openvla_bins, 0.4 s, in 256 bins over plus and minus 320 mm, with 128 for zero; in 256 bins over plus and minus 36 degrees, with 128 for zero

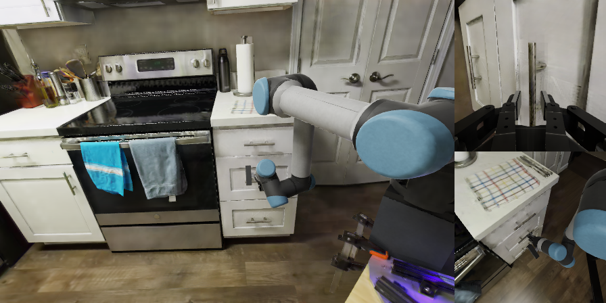R 171 151 1179, 5 30 95, -3 -95 30, 27. Camera 355, -6 -89 -46

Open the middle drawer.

129 131 137 128 128 128 102
